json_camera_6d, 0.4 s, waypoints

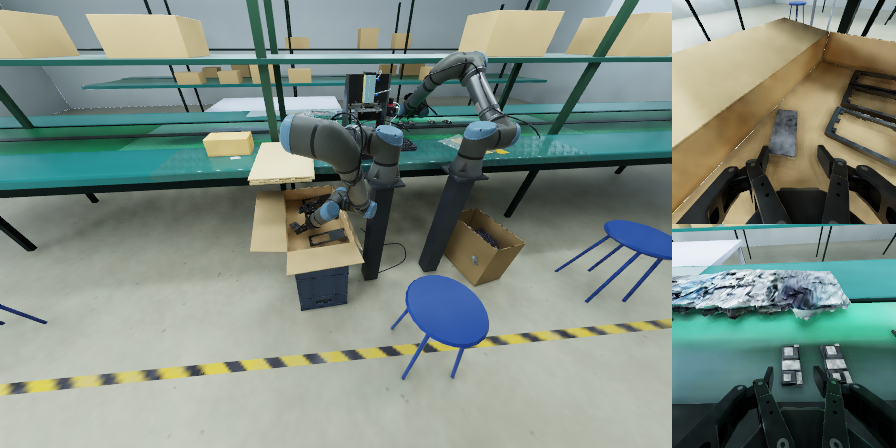R 553 -862 1811, -7 11 99, 99 -7 8, 62. L -179 24 1190, -52 25 82, 67 -47 57, 74. Camera 1254, 0 -78 -63
{"right": {"position": [0.553, -0.862, 1.811], "rotation": [-0.077, -0.991, 0.108, 0.995, -0.068, 0.079], "gripper": 0.062}, "left": {"position": [-0.179, 0.024, 1.190], "rotation": [-0.528, -0.846, -0.079, 0.671, -0.473, 0.571], "gripper": 0.074}}

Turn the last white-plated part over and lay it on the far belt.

{"right": {"position": [0.553, -0.862, 1.811], "rotation": [-0.076, -0.991, 0.108, 0.995, -0.067, 0.078], "gripper": 0.062}, "left": {"position": [-0.175, 0.023, 1.190], "rotation": [-0.529, -0.845, -0.078, 0.671, -0.473, 0.571], "gripper": 0.074}}
